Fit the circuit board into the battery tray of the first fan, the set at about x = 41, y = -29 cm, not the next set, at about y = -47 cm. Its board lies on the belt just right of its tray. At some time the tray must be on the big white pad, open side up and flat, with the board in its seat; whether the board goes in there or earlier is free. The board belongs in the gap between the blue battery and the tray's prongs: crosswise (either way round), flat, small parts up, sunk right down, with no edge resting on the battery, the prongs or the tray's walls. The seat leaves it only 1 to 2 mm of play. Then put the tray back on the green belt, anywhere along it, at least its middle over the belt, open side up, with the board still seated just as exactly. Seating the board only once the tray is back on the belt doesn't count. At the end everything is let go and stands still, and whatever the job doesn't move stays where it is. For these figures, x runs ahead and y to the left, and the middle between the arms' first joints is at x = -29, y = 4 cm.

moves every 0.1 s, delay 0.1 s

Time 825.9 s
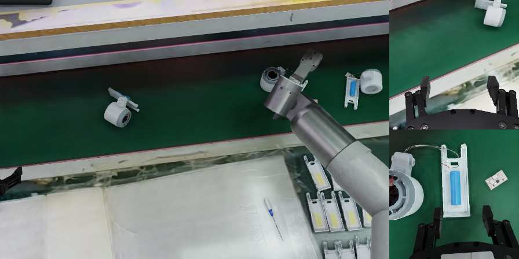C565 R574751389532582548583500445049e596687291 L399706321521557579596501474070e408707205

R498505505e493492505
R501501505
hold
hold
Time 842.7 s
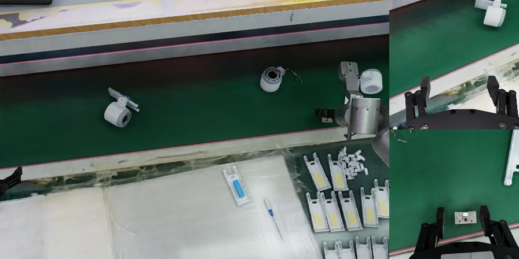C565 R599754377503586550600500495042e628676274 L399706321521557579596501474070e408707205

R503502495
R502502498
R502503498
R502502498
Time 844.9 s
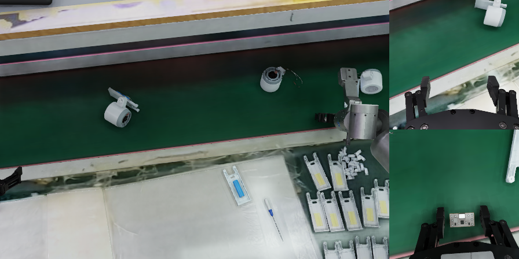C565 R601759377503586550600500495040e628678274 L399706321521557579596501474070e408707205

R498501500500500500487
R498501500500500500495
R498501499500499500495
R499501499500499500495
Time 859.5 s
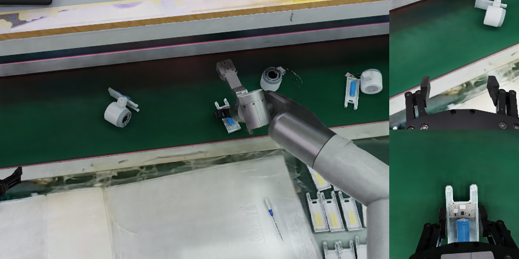C565 R525756381481586547593500537037e591679295 L399706321521557579596501474070e408707205

R500508503
R500507503
R500505502
R500503500
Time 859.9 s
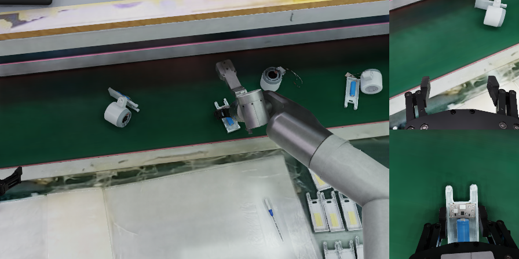C565 R525759382481586547593500537037e589680295 L399706321521557579596501474070e408707205

hold
hold
R500501500500500500516
R500501500500500500516
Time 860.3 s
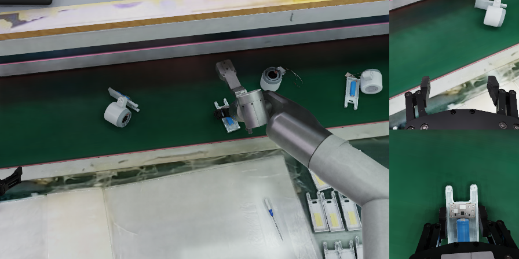C565 R525759382481586547593500537038e589680295 L399706321521557579596501474070e408707205

R500501499500500500511
hold
hold
hold
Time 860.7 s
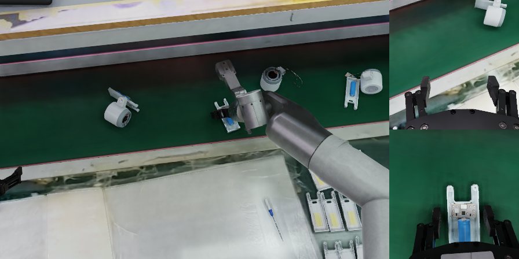C565 R525759382481586547593500537051e589680295 L399706321521557579596501474070e408707205

hold
R501493500
R501485499
R502473495
R503466491
R505463485
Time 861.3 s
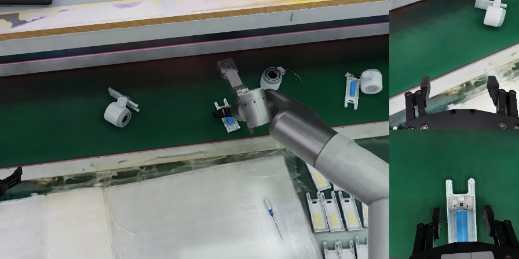C565 R526751379482587546593500537051e594677294 L399706321521557579596501474070e408707205

R507462479
R505476487
R501490497e505502498
R499498500e499505500
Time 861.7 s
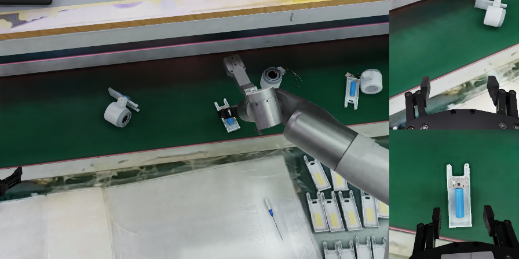C565 R529742374482586547593500537051e601674293 L399706321521557579596501474070e408707205

hold
hold
hold
hold
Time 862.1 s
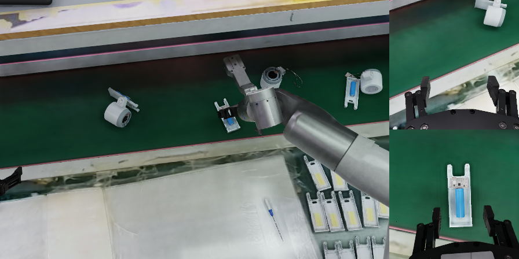C565 R528742374481586547593500537051e601675293 L399706321521557579596501474070e408707205

hold
hold
hold
hold
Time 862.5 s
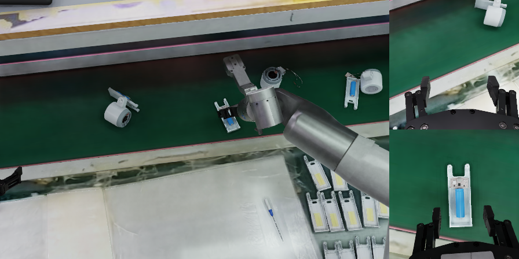C565 R528742374481586547593500537051e601675293 L399706321521557579596501474070e408707205

hold
hold
hold
hold
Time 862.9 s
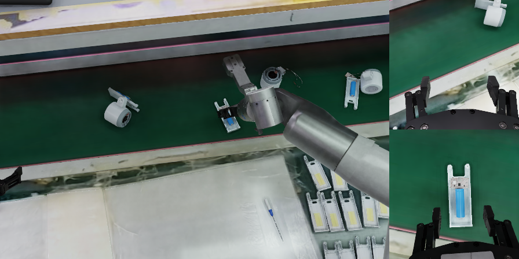C565 R528742374481586547593500537051e601675293 L399706321521557579596501474070e408707205

hold
hold
hold
hold
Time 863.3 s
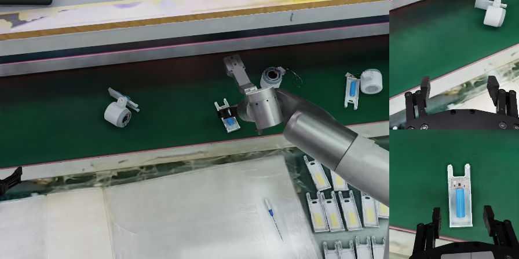C565 R528742374481586547593500537051e601675293 L399706321521557579596501474070e408707205

done
